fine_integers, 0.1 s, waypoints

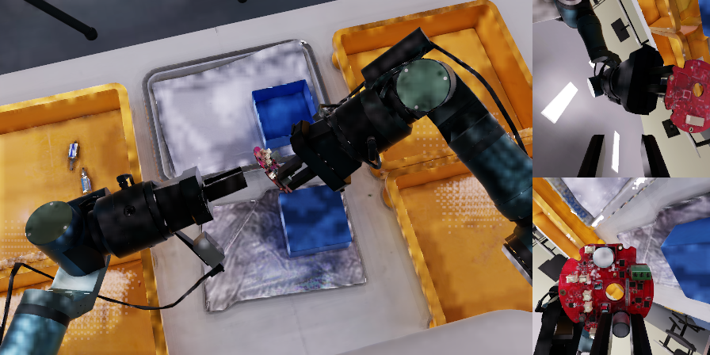R 318 -40 156, -12 80 -59, -61 -53 -59, 15. L 309 46 224, 11 -99 7, 51 0 -86, 33. Camera 63 67 875, 34 -9 -94, -26 -97 0
31834,-4004,15593,-21521,6625,4878,1528,30922,4568,22399,3927,18306,-19036,3316

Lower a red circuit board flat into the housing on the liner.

36087,-4264,12485,-25240,4390,2511,0,30982,4605,22358,3907,18308,-19019,3402
